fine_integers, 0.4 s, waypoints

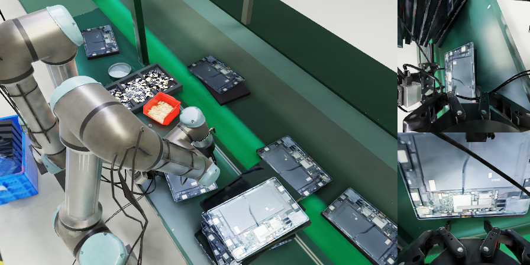R 500 -112 16, 26 -8 -96, 28 96 0, 87. L 330 -57 39, 68 -20 -71, -68 19 -70, 57. Camera 34 -684 1096, 36 52 -77, 83 -56 1
49990,-11215,1608,4057,28359,-590,8694,32977,-5716,3894,-15332,20327,-8410,5698

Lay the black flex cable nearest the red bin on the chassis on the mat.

52649,-10610,9457,2723,29231,2784,7056,32808,-4084,9275,-15072,22834,-6288,5708
